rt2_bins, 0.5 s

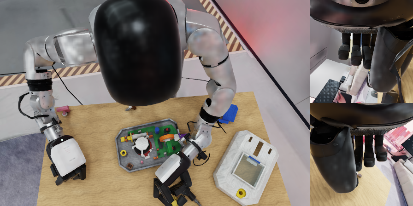R 226 -295 188, 32 -35 -88, 74 67 0, 14, tips 5 98 210, -9 157 198, -14 78 131, -32 80 122, -51 87 115. L 363 48 215, 72 10 -69, -14 99 0, 14, tips -58 -100 196, -69 -158 185, -50 -79 119, -66 -79 108, -83 -84 96. Camera 295 -6 895, -39 5 -92, 13 99 0

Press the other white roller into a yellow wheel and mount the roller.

0 128 127 128 127 128 128 255 128 128 128 128 128 128 128 128 128 128 128 128 128 128 128 129 128 129 127 128 128 255 128 128 128 128 128 128 128 128 128 128 128 128 128 128 128
